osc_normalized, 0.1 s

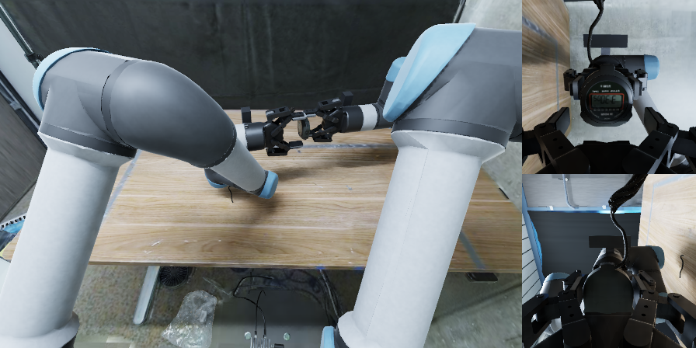R 608 -96 217, -17 98 0, 0 0 -100, 54. L 577 -83 218, 17 -98 2, 0 2 100, 85. Camera 29 22 621, 69 1 -72, 1 -100 -1

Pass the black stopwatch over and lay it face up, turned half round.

[0.000, 0.000, 0.000, 0.000, 0.000, 0.000, 0.66, 0.000, 0.002, -0.003, 0.000, -0.005, 0.000, -0.59]
